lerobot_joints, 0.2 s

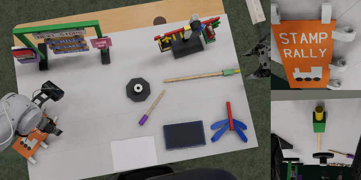R joints -6 -42 -37 -42 104 50 42, 429 -401 58, 0 48 -88, -100 3 1, 76. L joints -2 -42 40 -88 5 -4 -43, 364 312 46, -2 -2 -100, -71 -70 2, 120. Camera 225 27 1186, 17 -3 -99, -17 -98 0
{"right_j1.pos": -6.3, "right_j2.pos": -41.8, "right_j3.pos": -36.8, "right_j4.pos": -41.6, "right_j5.pos": 103.7, "right_j6.pos": 50.5, "right_j7.pos": 42.3, "right_grip.pos": 63, "left_j1.pos": -2.0, "left_j2.pos": -41.7, "left_j3.pos": 40.1, "left_j4.pos": -87.6, "left_j5.pos": 4.9, "left_j6.pos": -4.3, "left_j7.pos": -43.1, "left_grip.pos": 100}

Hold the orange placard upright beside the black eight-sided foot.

{"right_j1.pos": -6.3, "right_j2.pos": -41.8, "right_j3.pos": -36.8, "right_j4.pos": -41.6, "right_j5.pos": 103.7, "right_j6.pos": 50.5, "right_j7.pos": 42.3, "right_grip.pos": 63, "left_j1.pos": 0.1, "left_j2.pos": -42.3, "left_j3.pos": 40.6, "left_j4.pos": -86.0, "left_j5.pos": 5.6, "left_j6.pos": -4.5, "left_j7.pos": -41.1, "left_grip.pos": 100}
